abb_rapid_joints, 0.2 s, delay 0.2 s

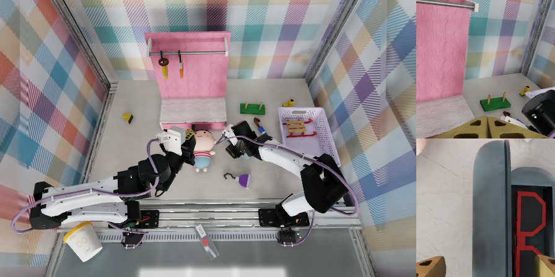R joints 35 84 48 -23 7 -12, 299 -124 84, 49 19 -85, 64 -74 20, 55. L joints -77 53 50 1 -52 -10, 192 54 373, 90 -44 -3, -43 -89 16, 0. Camera -161 1 954, 50 0 -87, -1 -100 -1
T_ROB_R: MoveAbsJ [35.2,83.9,48.1,-23.0,6.7,-11.7], vmax, fine, tool0;
T_ROB_R: g_MoveTo 55.4;
T_ROB_L: MoveAbsJ [-77.1,53.0,50.0,0.8,-51.6,-10.0], vmax, fine, tool0;
T_ROB_L: g_MoveTo 0.0;

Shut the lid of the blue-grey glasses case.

T_ROB_R: MoveAbsJ [35.0,83.7,47.6,-22.2,6.9,-11.9], vmax, fine, tool0;
T_ROB_R: g_MoveTo 47.4;
